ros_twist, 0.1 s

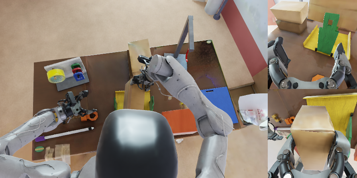R 479 4 218, -2 42 -91, 2 -91 -42, 75. L 384 234 171, 53 -84 -6, -85 -53 0, 99. Camera 74 -3 1224, 35 2 -93, 10 -99 1

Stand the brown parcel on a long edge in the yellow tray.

right_twist: {linear: {x: -0.044, y: 0.126, z: -0.090}, angular: {x: -0.36, y: 0.09, z: 0.24}}
right_gripper: {position: 0.035}
left_twist: {linear: {x: 0.000, y: 0.000, z: 0.000}, angular: {x: 0.00, y: 0.00, z: 0.00}}
left_gripper: {position: 0.100}
